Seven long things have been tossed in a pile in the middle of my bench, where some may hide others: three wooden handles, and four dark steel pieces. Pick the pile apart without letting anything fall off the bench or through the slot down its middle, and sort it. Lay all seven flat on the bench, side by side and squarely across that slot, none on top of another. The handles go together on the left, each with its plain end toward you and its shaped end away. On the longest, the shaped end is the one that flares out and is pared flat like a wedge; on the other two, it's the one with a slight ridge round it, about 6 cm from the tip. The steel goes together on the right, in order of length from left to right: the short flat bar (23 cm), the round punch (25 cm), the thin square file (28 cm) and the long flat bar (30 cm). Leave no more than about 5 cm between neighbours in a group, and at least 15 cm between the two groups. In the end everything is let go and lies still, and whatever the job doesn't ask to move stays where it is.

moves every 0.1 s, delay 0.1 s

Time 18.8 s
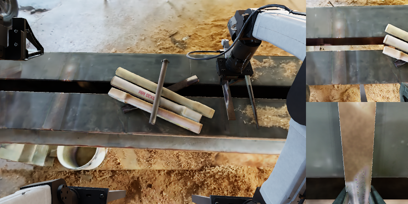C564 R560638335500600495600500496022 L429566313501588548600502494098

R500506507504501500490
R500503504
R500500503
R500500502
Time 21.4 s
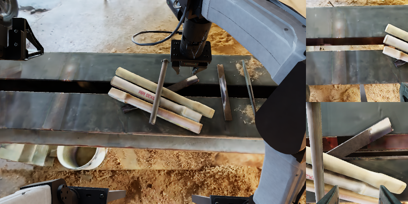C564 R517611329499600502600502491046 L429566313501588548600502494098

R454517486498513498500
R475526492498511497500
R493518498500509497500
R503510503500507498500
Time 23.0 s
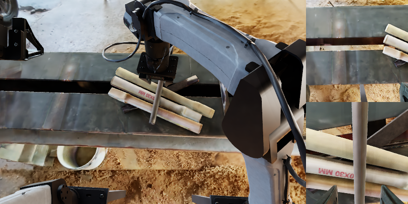C564 R500618324502600502598499479048 L429566313501588548600502494098

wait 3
R500511501500500501495
R501524501500500501495
R501533501
R499534502
R495525505502499502500
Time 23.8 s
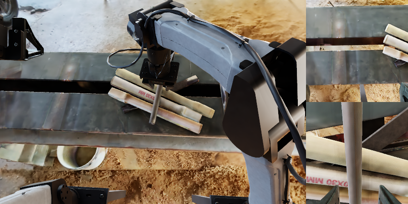C564 R502625323503600500598497479044 L429566313501588548600502494098

R495521506503499503500
R496516504
R497513502
R497507502
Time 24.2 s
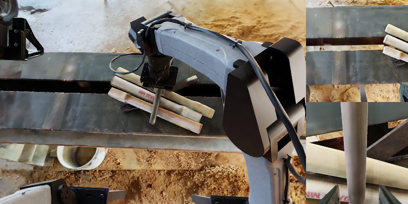C564 R501630325502600502598499479044 L429566313501588548600502494098

R498506501
R499506499
R499506499
R500506498
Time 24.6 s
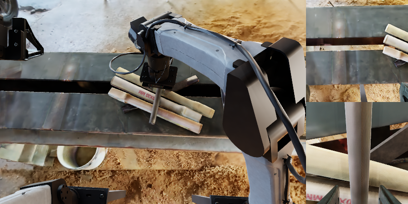C564 R501630325501600503598500478044 L429566313501588548600502494098

R500504499
R499503499
hold
hold
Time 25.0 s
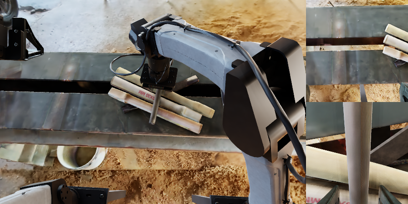C564 R501631325501600503598500479044 L429566313501588548600502494098

hold
hold
hold
hold
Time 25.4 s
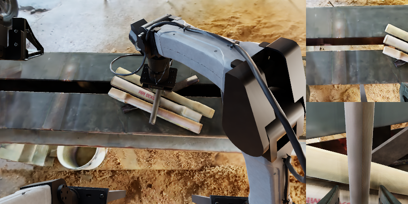C564 R501632325501600502598500479044 L429566313501588548600502494098

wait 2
R500499500500500500463
R500499499500500500463
R500499499500500500482
R500499500500500500488
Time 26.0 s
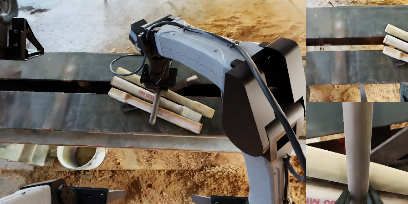C564 R501632325501600502598500479019 L429566313501588548600502494098

R500499500500500500488
R500499500500500500488
R500482500 L512511499498494497494
R499464500 L525521498496489493494
R523456501500498500490 L543537496493479488487
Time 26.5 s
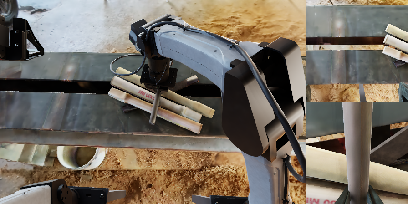C564 R501632325501600502598499479019 L429567313501588548600502495096

R546450504501496501490 L553543496493470485490
R574461504501495501490 L557547497493461484485
R591466503503493501490 L556547499493454483490
R594471502504490502490 L555547502493449484485
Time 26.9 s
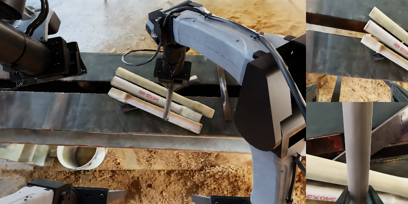C564 R516627326502600495598497480019 L450584309505594534598489515076

R587476505506487502490 L555550504492447484490
R581479509508486503490 L557554504491446485485
R580482510508485503490 L558555503491445486490
R578486509508487502490 L553553504492448488488
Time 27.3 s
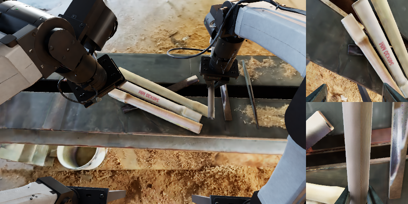C564 R547626325501600492599498484019 L470601307505597524581482556057

R575490509508488501490 L548553505493453490493
R549505507508490500490 L530547507496464493495
R525519507508490500490 L518542507498475495500
R505524506507492500490 L507526506499484497500
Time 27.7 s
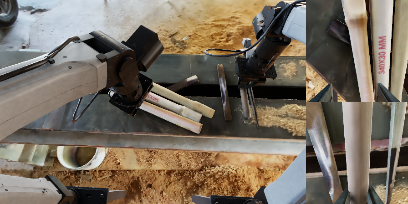C564 R571630326500600493599500488019 L485618308504598518552482583048

R496520509507493500490 L503513504500491499500
R496514513507496500490 L500505502500495500500
R497510514507497500490 L498504499499497501500
R497505510505498500490 L496505497498498502500
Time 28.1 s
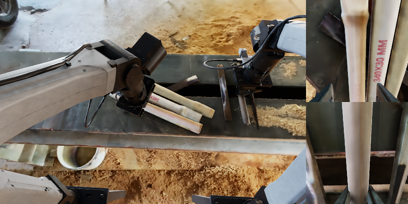C564 R572638325500600495600500493019 L487622310506598520544479588047

R496502505503498500490 L496505496498498502500
R496500502 L496505496498499503500
R496500502 L496505496498499503500
R496500502 L496504497
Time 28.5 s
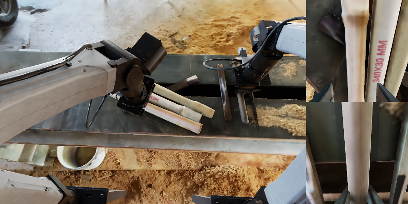C564 R572639327500600498600500493019 L487622310506598520542479588047

R496500502 L497502498
R496500502 L498501498
R496500502 L498500499
R496500502
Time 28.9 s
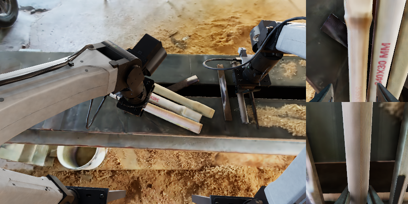C564 R572639327500600498600500493019 L486623310505598519542481589047

R496500502
R496500502
R496500502
R496500502
R496500502501499500514 L502512502500501499493
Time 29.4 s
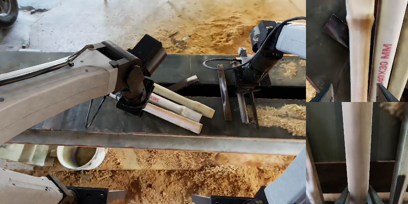C564 R572639327500600498600500493019 L486623309504598519542481589047

R496500502501499500511 L504524505500501499493
R496500502501499500509 L504532507
R497500501 L506532510
L507523512503500497500
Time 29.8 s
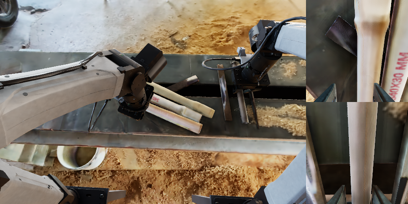C564 R572639328500600499600500494030 L485631308501599516542485589041

L508516513504501496500
L507513510503501497500
L504513505
L500510500
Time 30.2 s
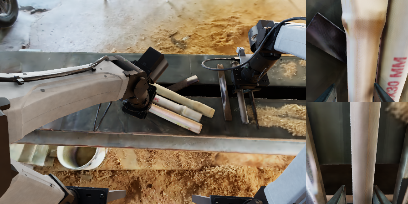C564 R572639328500600499600500495030 L487634312504598520542480588040

L498507498
L500502499
hold
hold
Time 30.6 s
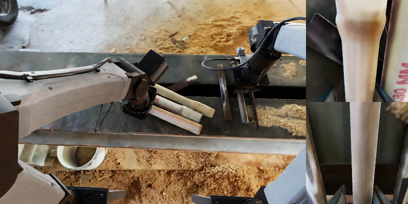C564 R572639328500600499600500495030 L487636312503598519543481588041

L501501500499500498473
L501500500499500498473
L500500499499500499485
L499500500499500499485
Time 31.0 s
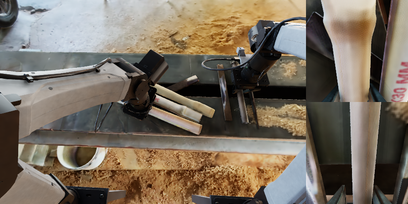C564 R572639328500600499600500495030 L487636312504598519543481588029

L499500500499499500485
R500485499 L499483500
R500470499 L499466500
R496447495506500505500 L490445505499505500490
R492427494513500509500 L483426514501511499490
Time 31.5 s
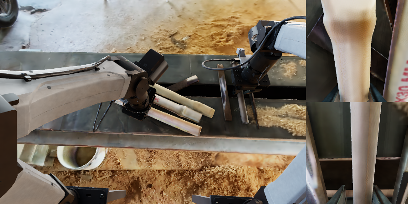C564 R571638326500600496600500495030 L487634310503599515544485589029

R485418485521498516500 L458437525500526499490
R480421476526497521500 L437459530498539502490
R480442473522496521500 L423483529495550506490
R481458480519494519500 L422493529494558507490
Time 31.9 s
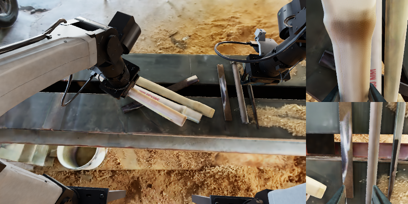C564 R568617323489598515599512496030 L476620319507599515555484582029

R485476495512495513500 L429495533495563507490
R491488502508496508500 L430495536496565506490
R495493506505497504500 L429494536498561506490
R498494505505498502500 L427493535499555506490
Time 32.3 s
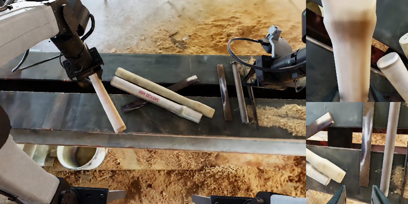C564 R563607316474593526596527502030 L445621332504600503591495541029

R500494505504499501500 L429499533500543505490
R501495505504499500500 L432504531500533505490
R501495505504500500500 L454520521500523504490
R501495504503500500500 L475532512501516503490
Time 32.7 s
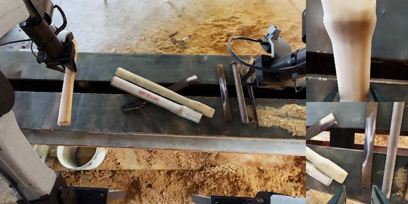C564 R562607317472592527596528503030 L422624343502600501600498506029

R501496502 L493531506501510502490
R501497501 L500527508503507502490
R501497501 L500520512504504502490
R500498500 L500516512505502502490
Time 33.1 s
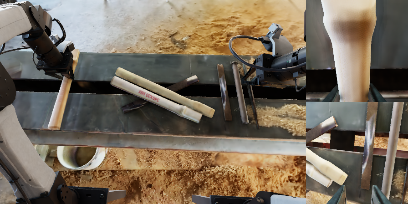C564 R563607317472592528596528504030 L418634342502600498600498496029

L500509511505501502490
L500504509504501502490
L500501508503501502490
L501500507502501502490
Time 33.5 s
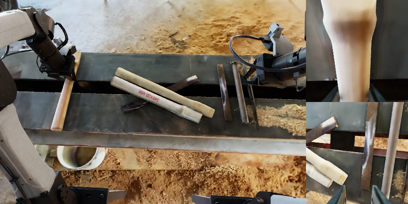C564 R563606317472592529596528504030 L418637342501600499600499495029

L501500506
L501500506
L501500506
L501500505
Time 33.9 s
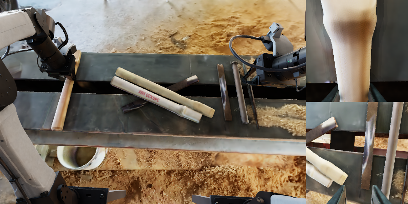C564 R563606317472592529596528504030 L418637343501600500600499495029

L501500504
L501500504
L501500504
L500500503
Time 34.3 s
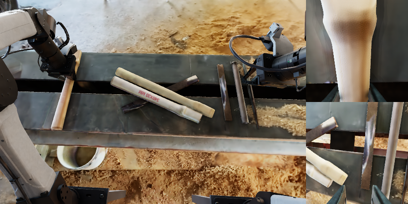C564 R563606317472592529596528504030 L418637343499600500600501494029

L500500502
hold
hold
L500500502501500499514
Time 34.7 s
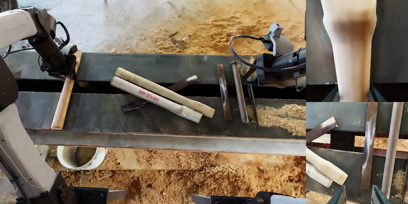C564 R563606317472592529596528504030 L418637344499600500600501494029

L500500502501500499514
L500500501501500499512
L500498499
L500497497
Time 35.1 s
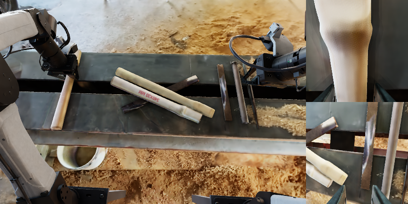C564 R563606317472592529596528504030 L418638345499600502600501494042

L500497497
L499480497
L500464496
L511443492502510500500
